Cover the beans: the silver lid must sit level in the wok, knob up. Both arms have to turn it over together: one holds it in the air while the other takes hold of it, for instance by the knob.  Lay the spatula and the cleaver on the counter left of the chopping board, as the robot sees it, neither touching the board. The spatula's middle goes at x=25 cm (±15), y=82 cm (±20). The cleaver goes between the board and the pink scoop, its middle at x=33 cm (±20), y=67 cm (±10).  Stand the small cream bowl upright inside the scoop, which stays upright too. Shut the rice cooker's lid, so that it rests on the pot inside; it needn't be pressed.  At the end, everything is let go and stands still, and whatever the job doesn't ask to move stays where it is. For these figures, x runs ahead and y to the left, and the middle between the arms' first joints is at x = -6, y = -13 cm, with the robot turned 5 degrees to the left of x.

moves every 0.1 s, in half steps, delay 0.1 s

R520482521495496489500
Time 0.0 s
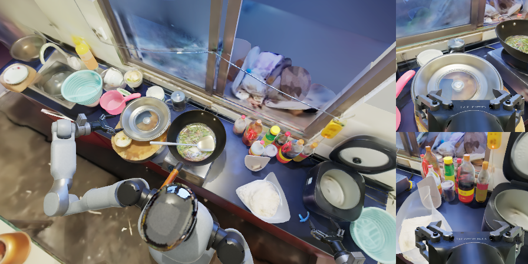C565 R648773263497557582600500504102e577745160 L385775390565559548560498420102e352744267

R540464542488492477500
R561440570483488464494
R574432579480486456494e586434550
R580424589479484455492e593428562
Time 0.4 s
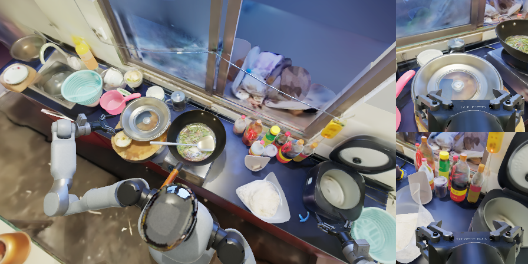C565 R657765272504565576598482510099e586740165 L385775390565559548560498420102e352744267

R580426589476484454495
R581422591476486454494
R579420592479484455500
R579420592479484455494
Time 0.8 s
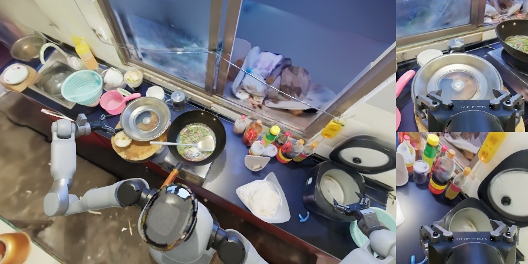C565 R674751289520573565585454526092e603728180 L385775390565559548560498420102e352744267

R581424591479486455495
R581424596477484456493
R583426595475482456495
R585432596474482459495
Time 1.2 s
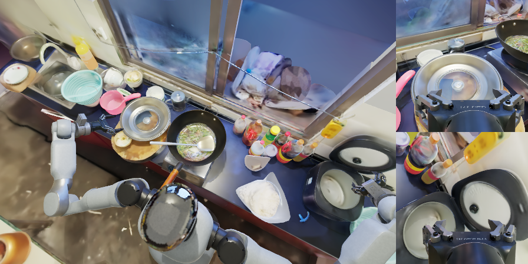C565 R694735309540574554559434547083e616718205 L385775390565559548560498420102e352744267

R588442596473484460500
R591454595471484461500
R591462595469484462500
R580486576472488472500
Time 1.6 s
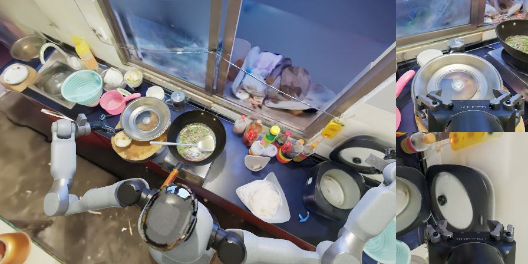C565 R710726326553571546534432565081e619708228 L385775390565559548560498420102e352744267

R562504563479492481500
R543534536487498493495
R524558521493502499495
R514560511495502503500
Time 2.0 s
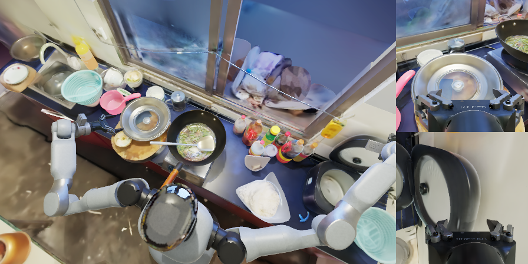C565 R721729338559570540523438575077e617703248 L385775390565559548560498420102e352744267

R508552512
R503528510
R501514502
R501506497
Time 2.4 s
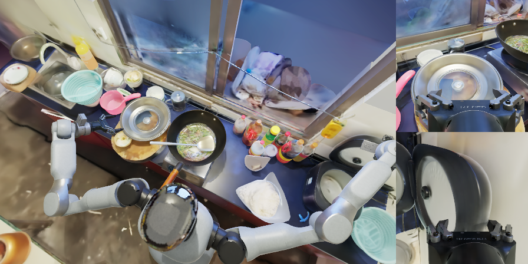C565 R722735340559571539523439576076e617705251 L385775390565559548560498420102e352744267

R499504498
R501504497
R501506497
R500504500
R500504500
R501504497
R487502471502504504500
R472500442505506504500
R460500417507504505491
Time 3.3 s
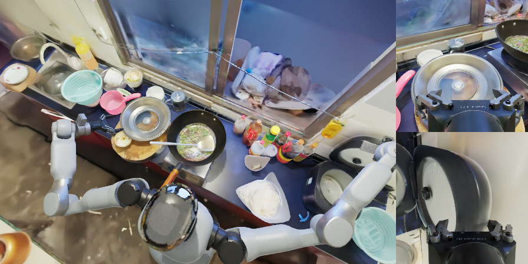C565 R720735337559571539526438574077e618706245 L385775390565559548560498420102e352744267

R453498409510502506490
R451500408513502507487
R452500415513502504492
R453508418516502501494
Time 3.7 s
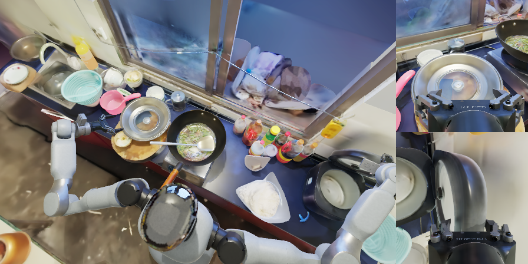C565 R712737318556572541532435569065e619712220 L385775390565559548560498420102e352744267

R456514419519502497500
R458524418520500494500
R460534422520500492500
R462548427522500491500
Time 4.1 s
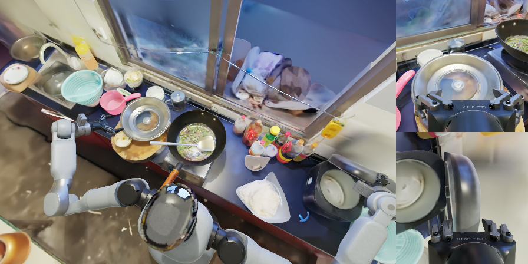C565 R705742300558565549532426559061e612721196 L385775390565559548560498420102e352744267

R463562432522500491500
R464568440524498490500
R467574445526498489500
R468580451526498489500
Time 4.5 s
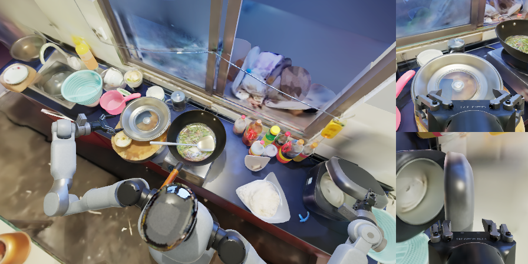C565 R698757286563549560525414543061e596730172 L385775390565559548560498420102e352744267

R471582457526496489500
R475572468523496493500
R481564476520496494500
R488556486519496493500
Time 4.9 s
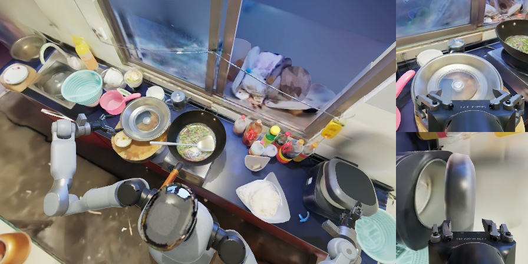C565 R694771278564536568520407530061e586733162 L385775390565559548560498420102e352744267

R493556486516498492500e485522492
R495546489512498494500e489522497
R496534493513498495500
R501512497509500495500
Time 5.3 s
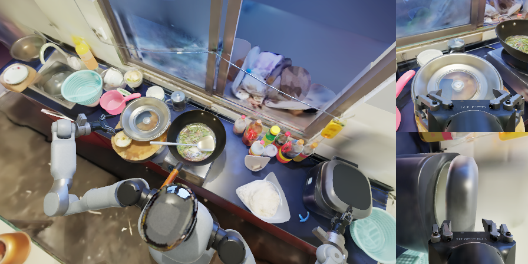C565 R692783275564525573515403520061e582735161 L385775390565559548560498420102e352744267

hold
R503488505
R503488505
R503488505
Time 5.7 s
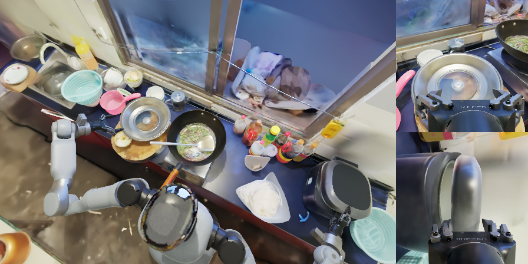C565 R692785275565524572515403519061e582736161 L385775390565559548560498420102e352744267

R500490504
R499494503
R501496502
hold
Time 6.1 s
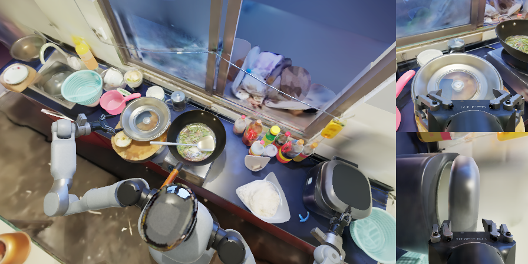C565 R692784275565523573514403519061e582736160 L385775390565559548560498420102e352744267

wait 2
R488496472 L533496494500506500495
R475494443 L567494486500510500495
R459494424 L610490477500516500490e495472494
R450490425501498502500 L631490471501520502492e491464500
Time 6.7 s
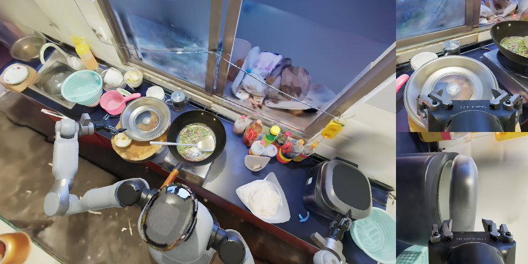C565 R689782268565523573514403518061e576737157 L394773388567559545557498418097e352744267

R424474465504494500506 L640492466500524504488
R406464501505492497506 L645486468501526502491
R388454544507486496506 L645488468500524500487
R388452558509486495500 L645488466500524500491e491470543
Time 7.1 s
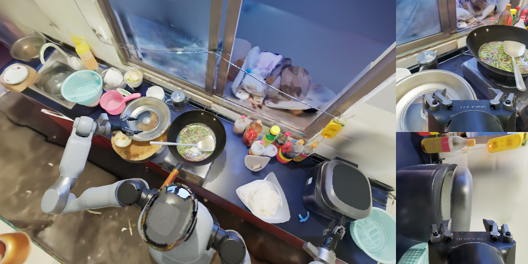C565 R674777263562520576512402516066e561736150 L421771383572559535545499411084e350739270

R387450565509486495500 L643496463501524502487e490462550
R385452566509486495500 L639506460499524503490
R400458558507488496500 L636524455499522503481
R411464550508490498500 L633538452499522503485
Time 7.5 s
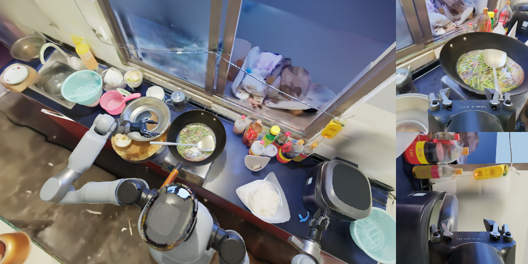C565 R651766276555512583507401510068e552736148 L452772376577560523529500404066e349734283

R437478535504494498500e478510496 L630548447498522501478e502466578
R456486523502494499500e483510498 L626550448498522501484e506458591
R479492511 L611552449497520504480
R491498505 L600546453499518503487
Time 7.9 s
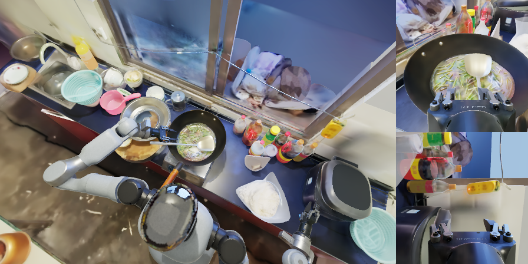C565 R642762281552510585505400508068e549737147 L477781367578561512516499401042e350729299

L570532466498514501489
L545522474498510501494
L520510492
L506506495
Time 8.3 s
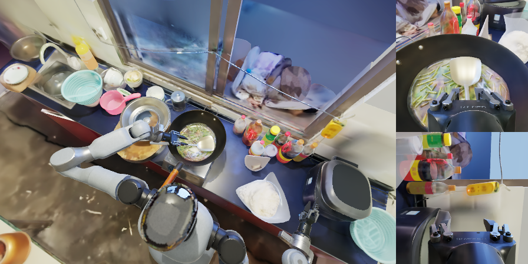C565 R642762281552510585505400508068e549737147 L487786363578562507509499400031e353726310

hold
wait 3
L488524499499500507500
L475550499498500514500
L472556499498500514500
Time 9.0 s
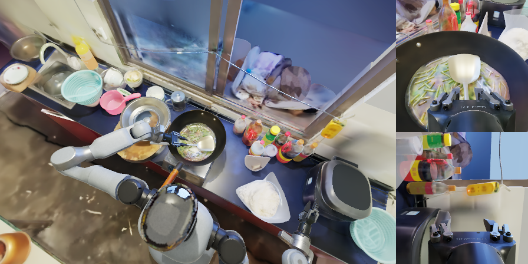C565 R642762281552510585505401508068e549737147 L485790362576565506508499400031e353725311

L473550500497500513500
L485528501499500507500
L495510503
hold
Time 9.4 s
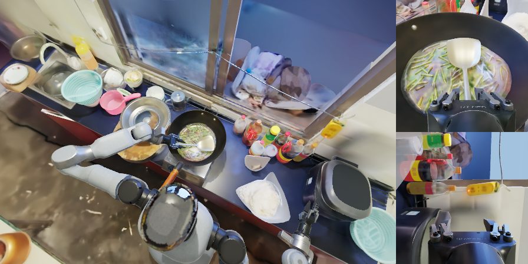C565 R642762281552510585505401508068e549737147 L482797362572569506508499400031e353725312

hold
hold
L500500500500500500469
L500500500500500500469
L491482505503498496480
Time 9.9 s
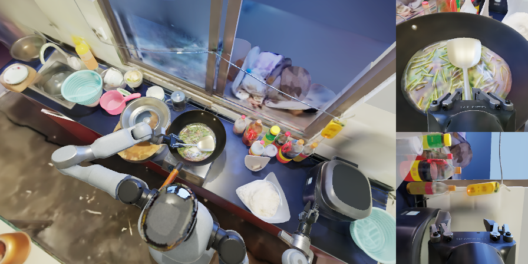C565 R642762281552510585505401508068e549737147 L482797362572569506508499400013e353725310

L481466507505496493488
L465430520513492486488
L456406525518492482488
L428410539521476480490
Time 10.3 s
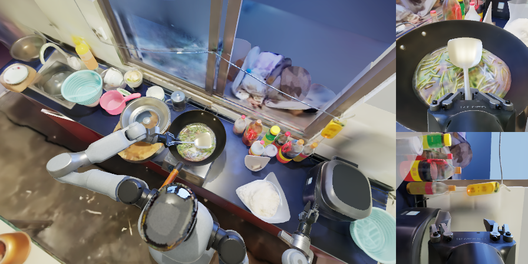C565 R642762281552510585505401508068e549737147 L476788364576564512512504401013e350727299

L405426551521464480490
L388464558517450485490
L384492562513444486490e515514364
L382510559511442487490e523514383
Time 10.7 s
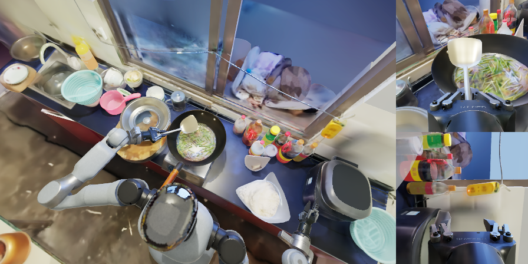C565 R642762281552510585505401508068e549737147 L455778376575552542541514410013e349733271

L382514559510440488490
L384512558510440488490
L385510557511442486490
L384512560511442486490
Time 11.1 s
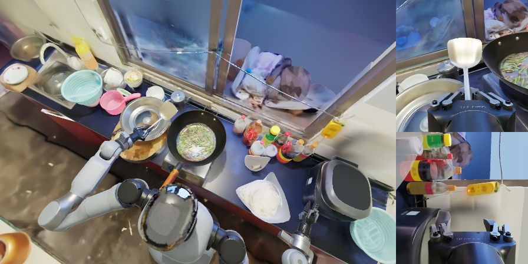C565 R642762281552510585505401508068e549737147 L427781390549541577580514442013e355740251

L379514562510440488490
L374516552510442488490
L373518541510442488490e536576483
L368524523506444490490e541572479
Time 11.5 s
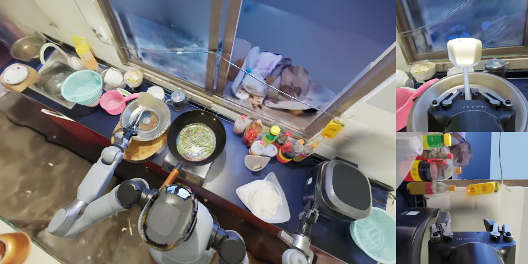C565 R642762282552510585505401508068e549737147 L400785401514533594598510482013e361751245

L370526509505448493490
L365528500505450493490
L364530498505450493490
L363530496506450495490
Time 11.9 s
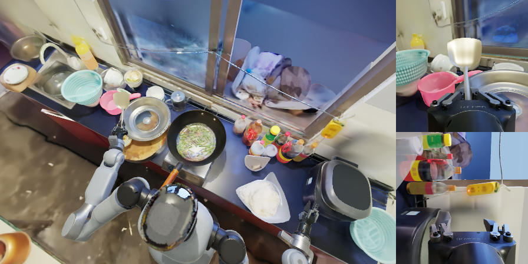C565 R642762282552510585505401508068e549737147 L373791402480530593598506519013e369764243

L363530496506450495490
L363530496505450493490
L363530496505450493490e537572546
L362532494506448495490e536572558
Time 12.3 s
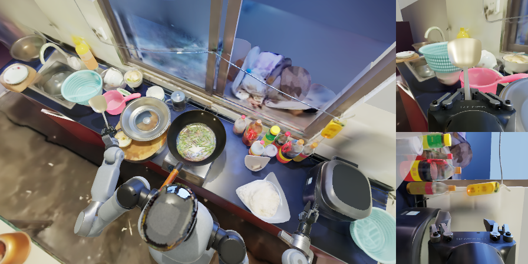C565 R642762282552510585505401508068e549737147 L349796401453528584588502548013e374775248

L362534494505448493490
L363534496505450493490
L360530495506450495490
L362540508502458495490
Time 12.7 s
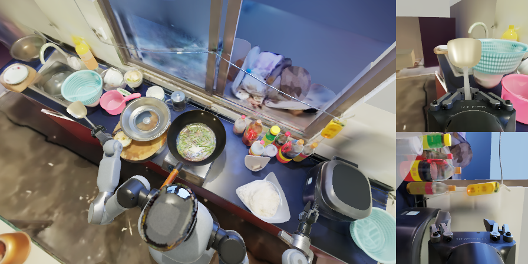C565 R642762282552510585505401508068e549737147 L322803400427528563565496576013e379786262

L368550523500468496490
L388566549497490495490
L408582570493510495490
L418588576489518497490
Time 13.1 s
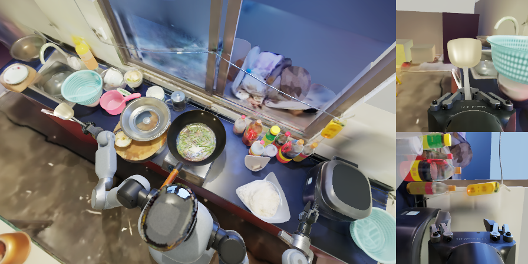C565 R642762282552510585505401508068e549737147 L299813409421530553554494584013e378788280

L419588578489520497490e477470586
L427582569491518496490e484470591
L430574556492516497490
L449554537493510499490
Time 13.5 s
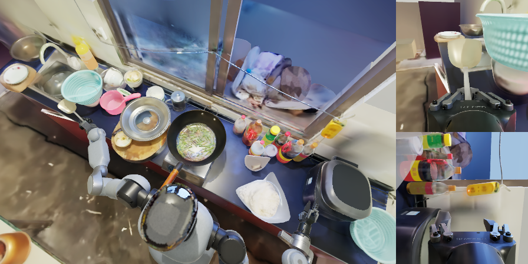C565 R642762282552510585505401508068e549737147 L286828426431535563567497574013e373782296

L460540518495504498490
L482522509
L489504501
hold
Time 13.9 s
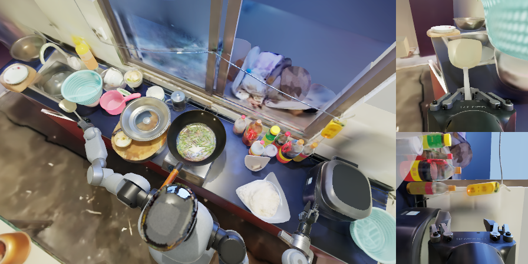C565 R642762282552510585505401508068e549737147 L279835430434538565570499572013e372777306

L502494504
L502494504
L501496502
hold
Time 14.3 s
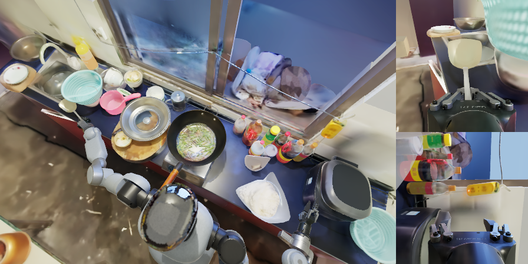C565 R642762282552510585505401508068e549737147 L280835430434538565570498572013e373777307

hold
L499512507501500502490
L497526515502502504490
L497536513500502504490
L492538502
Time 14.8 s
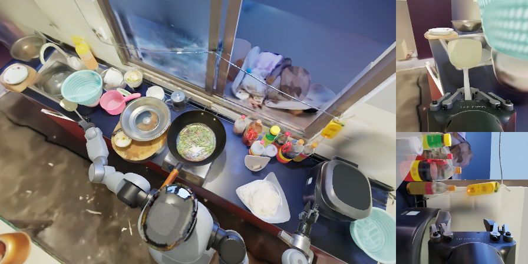C565 R642762282552510585505401508068e549737147 L280837433434534567571499571013e375777311

L495532498
L495526496
L497516495
L499508498
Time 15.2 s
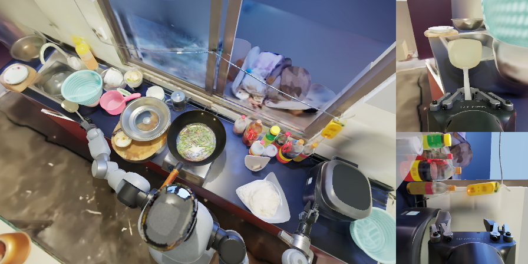C565 R642762282552510585505401508068e549737147 L279841433433535566570499571013e377777316

hold
hold
hold
hold
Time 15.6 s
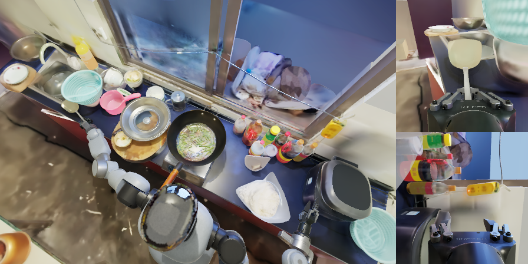C565 R642762282552510585505401508068e549737147 L279842433433535566570499571013e377777317

L500500500500500500514
L500500500500500500509
L500500500500500500516
L502504499500500500510
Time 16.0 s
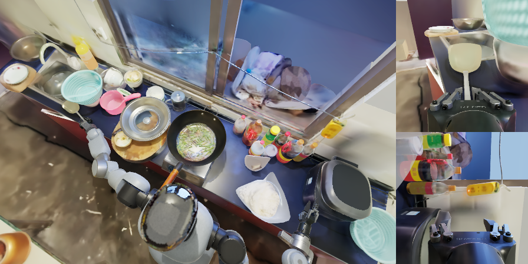C565 R642762282552510585505401508068e549737147 L279841434433534566570500571023e377777317

L502504499500500500507
L501504497
L501504497
L501504497
